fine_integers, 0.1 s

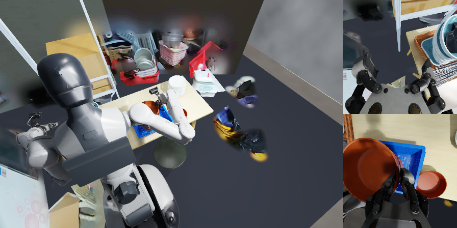R 257 -449 224, 54 21 -82, 18 -97 -13, 9. L 453 342 238, 79 -22 -58, -26 -96 1, 121. Camera -562 -146 1254, 53 -28 -80, -47 -88 0
25732,-44877,22394,-28281,-2034,-8595,945,45268,34171,23824,26579,-3504,13711,12060

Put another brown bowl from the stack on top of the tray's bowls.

25735,-44643,21275,-28247,-1992,-8596,0,45268,34171,23824,26579,-3504,13711,12060
